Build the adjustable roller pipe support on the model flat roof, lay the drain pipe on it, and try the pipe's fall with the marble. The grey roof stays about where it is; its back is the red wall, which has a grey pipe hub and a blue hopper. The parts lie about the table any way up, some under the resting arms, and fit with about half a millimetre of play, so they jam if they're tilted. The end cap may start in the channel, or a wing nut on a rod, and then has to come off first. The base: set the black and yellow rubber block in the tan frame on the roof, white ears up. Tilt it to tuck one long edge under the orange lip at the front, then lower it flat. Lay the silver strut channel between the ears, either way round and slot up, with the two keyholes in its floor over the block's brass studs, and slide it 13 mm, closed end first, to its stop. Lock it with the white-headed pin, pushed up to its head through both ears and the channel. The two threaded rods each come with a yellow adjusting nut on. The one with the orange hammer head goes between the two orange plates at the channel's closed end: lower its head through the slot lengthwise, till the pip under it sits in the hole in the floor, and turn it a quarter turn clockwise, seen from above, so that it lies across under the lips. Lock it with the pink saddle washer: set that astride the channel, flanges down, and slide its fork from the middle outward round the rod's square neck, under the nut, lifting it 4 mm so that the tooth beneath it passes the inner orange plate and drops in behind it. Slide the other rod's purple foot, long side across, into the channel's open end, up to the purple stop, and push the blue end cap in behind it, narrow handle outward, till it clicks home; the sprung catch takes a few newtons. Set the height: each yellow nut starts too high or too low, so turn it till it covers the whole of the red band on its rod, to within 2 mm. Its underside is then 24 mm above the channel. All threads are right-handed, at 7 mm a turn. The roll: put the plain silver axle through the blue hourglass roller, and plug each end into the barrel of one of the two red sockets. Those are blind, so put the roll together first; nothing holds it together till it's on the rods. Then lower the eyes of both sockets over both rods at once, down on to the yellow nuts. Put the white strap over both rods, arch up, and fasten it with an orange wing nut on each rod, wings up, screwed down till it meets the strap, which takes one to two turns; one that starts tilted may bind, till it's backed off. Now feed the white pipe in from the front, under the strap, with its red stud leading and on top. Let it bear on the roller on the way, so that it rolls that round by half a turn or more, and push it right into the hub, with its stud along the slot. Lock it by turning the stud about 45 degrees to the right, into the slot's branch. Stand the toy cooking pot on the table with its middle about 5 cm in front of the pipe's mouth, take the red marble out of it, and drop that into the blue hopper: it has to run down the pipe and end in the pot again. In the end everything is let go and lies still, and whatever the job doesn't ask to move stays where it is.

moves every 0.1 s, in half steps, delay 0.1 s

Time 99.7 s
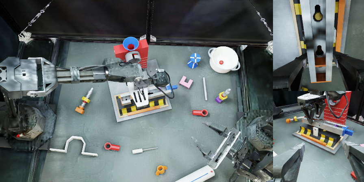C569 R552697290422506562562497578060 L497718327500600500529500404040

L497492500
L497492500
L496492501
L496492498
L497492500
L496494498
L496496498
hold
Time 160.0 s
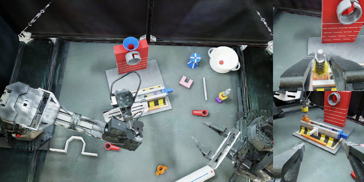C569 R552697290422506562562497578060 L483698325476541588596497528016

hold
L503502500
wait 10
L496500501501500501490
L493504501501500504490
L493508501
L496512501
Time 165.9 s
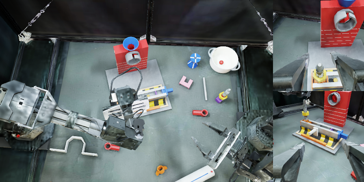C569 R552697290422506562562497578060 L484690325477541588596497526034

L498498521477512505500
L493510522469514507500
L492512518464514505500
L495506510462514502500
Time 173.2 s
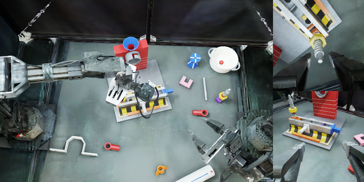C569 R552700297434517573575504566060 L484699324497600500462498407027

R500514535479526495500 L514424498502500490500
R496516547475534496500 L519422491504498486500
R495516548472536496500 L520428487505496485500
R492514548470536497500 L511446468509488481500
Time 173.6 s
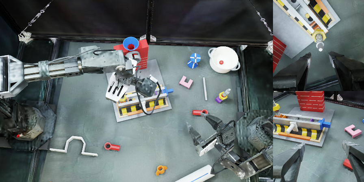C569 R552703304449529581586508551060 L486690324499600501464501407027

R492512551470538500500 L505456452514482479500
R490514549470538500500 L496466442515478475507
R492518548472536499500 L490474439517474474507
R493520546472536499500 L490478439517474471507
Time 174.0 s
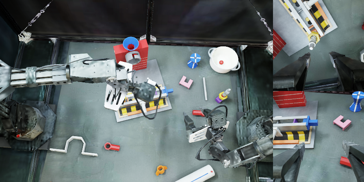C569 R551707313469544584595513528060 L485685316510599511479513403033

R495520548472536499500 L493480439518474470500
R496518549472536499500 L492482440517474468505
R495518551472536501500 L489484443517474468500
R497518554472536501500 L486486448517474468506
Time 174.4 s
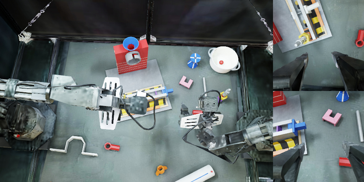C569 R552710320486557581599513508060 L483684306522595523498523403039

R499518552472536501500 L484488452519476467500
R499518555472536501500 L484490455519476467505
R499518555472536501500 L482490459519476467500
R496520555473534503500 L482494462517476465505
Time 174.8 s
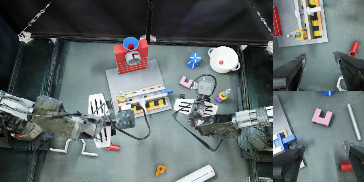C569 R553715330507572569598510481060 L480683297535585539523532408045

R495522554473534503500 L481496464517478465500
R490522555473536506500 L480500466520478466506
R486524559471538507500 L479504468521478467500
R485526540476530506500 L477506469520478466505
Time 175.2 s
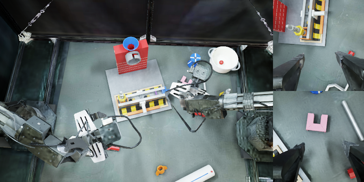C569 R553720339520582553591504459060 L475684290544573553545533417052

R487528525479522503500 L479506471520480466500
R489516512489512502500 L479504473520480463505
R490502507496506504500 L479504473519482461500
R490494507 L477506475519484461500
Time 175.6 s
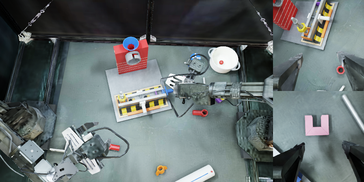C569 R553725341526586543587499450060 L471686285550557566563528428057

R490492507 L477506475517484463500
R491490508 L474508475517484463500
R490490507 L473508476518484460500
R493492507 L471508477519484458500
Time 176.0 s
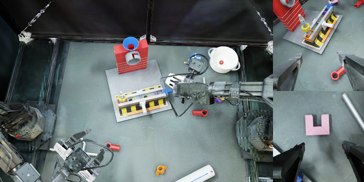C569 R552725341525587543586500450060 L467688280553539576577516438058

R494494505 L473508479517486463500
R496494501 L479504486514490477500
R499496501 L482504486512494478500
L485502489510492478500
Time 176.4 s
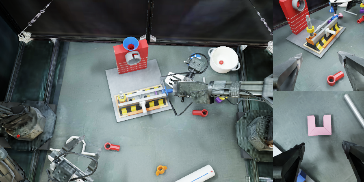C569 R552725342525587543586500449060 L463690277552524582584506445058

L484504488511494479500
L486500488508494482500
L491500490506498489500
L492498491505498487500
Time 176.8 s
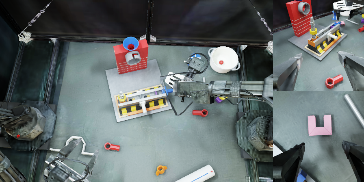C569 R552724342524587543586501449060 L461691276551516585586500448058

L489500491505496485500
L488500489505496485500
L488500489505498487500
L493496490503500492500
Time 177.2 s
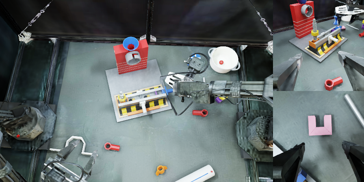C569 R552724342524587543586501450060 L459692275550510586587495451058

L496496493
L499496496
L499496496
L499494496
L499496496
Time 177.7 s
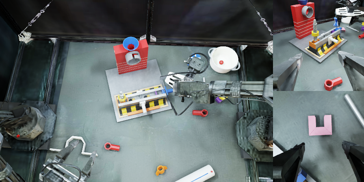C569 R552724342524587543586501450060 L459692275549509586587494451058

L499498496
hold
hold
hold
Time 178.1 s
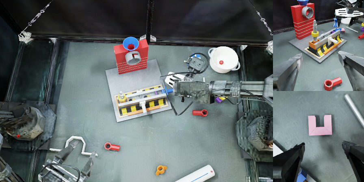C569 R552724342524587543586501450060 L459692274550508586587493451058

hold
R508520509
R516536518499500499500
R520536517
R519538515
R515536513
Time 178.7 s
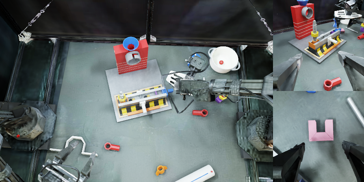C569 R553728345523587543587502450060 L459692274550508586587493450058

R516538512497500494500
R512528508
R508526506
R505524506500502497500
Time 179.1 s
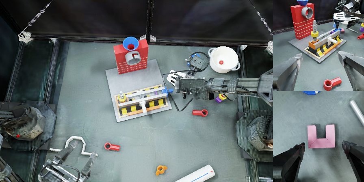C569 R554731347524587543587501450060 L459692274550508586587493450058

R505522509
R507522507
R505522506
R505522506
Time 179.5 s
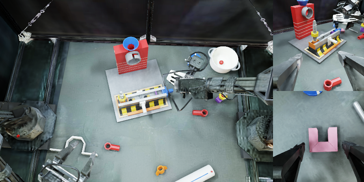C569 R554733349524587543587501450060 L459692274550508586587493450058

R507520505
R504514504
R506512500
R504512499
